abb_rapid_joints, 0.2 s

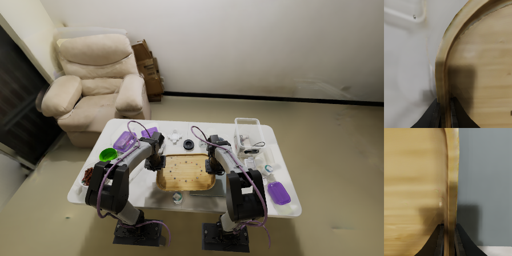R joints 11 92 60 -59 1 7, 262 -154 92, -1 -3 -100, 7 -100 3, 8. L joints -10 93 60 -56 1 -14, 270 150 88, 2 -2 -100, 7 -100 2, 8. Camera -83 -49 875, 64 3 -77, 5 -100 1
T_ROB_R: MoveAbsJ [10.5,92.1,60.1,-58.7,1.3,6.6], vmax, fine, tool0;
T_ROB_R: g_MoveTo 8.2;
T_ROB_L: MoveAbsJ [-9.9,92.6,59.6,-55.9,0.9,-14.0], vmax, fine, tool0;
T_ROB_L: g_MoveTo 7.9;

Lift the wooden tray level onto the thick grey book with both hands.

T_ROB_R: MoveAbsJ [-5.8,92.0,58.3,-56.8,-0.2,-8.7], vmax, fine, tool0;
T_ROB_R: g_MoveTo 0.0;
T_ROB_L: MoveAbsJ [-23.2,100.3,67.7,-57.8,0.7,-25.8], vmax, fine, tool0;
T_ROB_L: g_MoveTo 0.0;
